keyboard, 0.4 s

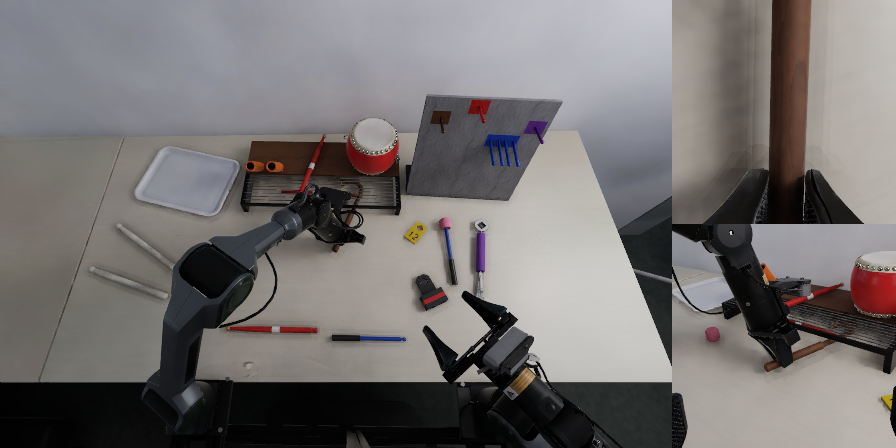R 192 649 142, -61 17 78, 79 5 61, 95. L -9 825 380, 25 96 15, 91 -17 -39, 14. Camera 850, -2 89 45, 100 2 0

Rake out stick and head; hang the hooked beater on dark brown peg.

L> a37 w3 x14
